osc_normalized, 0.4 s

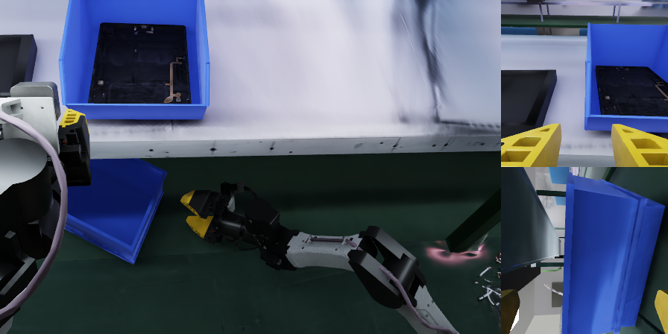R 408 145 109, 46 88 -12, 0 -14 -99, 93. L 281 335 592, 99 0 -15, 0 -100 3, 33. Camera -123 194 1074, 55 -17 -82, -12 -98 13

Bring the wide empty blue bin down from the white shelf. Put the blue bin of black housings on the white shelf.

[-0.002, -0.003, 0.007, 0.010, -0.003, 0.011, -1.00, 0.000, 0.000, 0.000, 0.000, 0.000, 0.000, 0.28]
